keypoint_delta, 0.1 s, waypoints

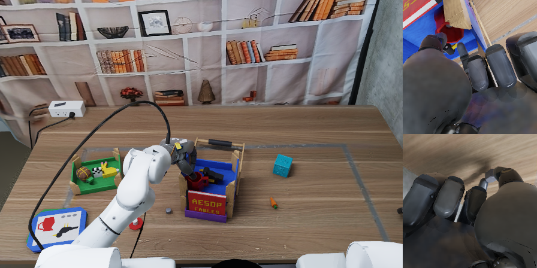R 645 937 633, -12 97 23, -89 0 -46, 15, tips -56 -152 229, -56 -176 229, -28 -136 138, -7 -141 132, 7 -152 120. L -36 791 676, 13 99 -1, -13 3 99, 22, tips -62 151 219, -62 181 219, -32 148 126, -15 158 120, 5 162 111. Camera 963, -1 68 73, 100 1 0

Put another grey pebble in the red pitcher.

R452470510491500500501500500m500500500 L471450488496499516500501492t498496501i498505501m500500500r500500500
